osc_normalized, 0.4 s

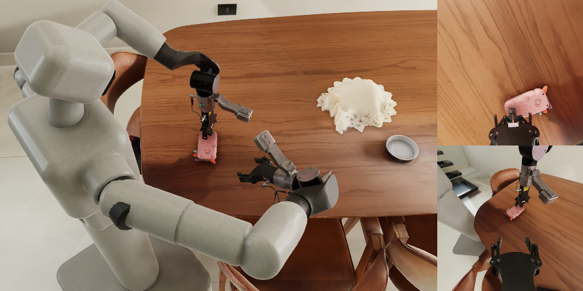R 393 -191 155, -7 82 -57, 100 8 1, 69. L 438 71 36, 3 -5 -100, -87 -49 -1, 2. Camera -85 -644 1162, 37 46 -81, 78 -62 0

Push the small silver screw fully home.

[0.000, 0.000, 0.000, 0.000, 0.000, 0.000, -1.00, -0.010, 0.008, 0.005, -0.211, -0.111, -0.006, 1.00]
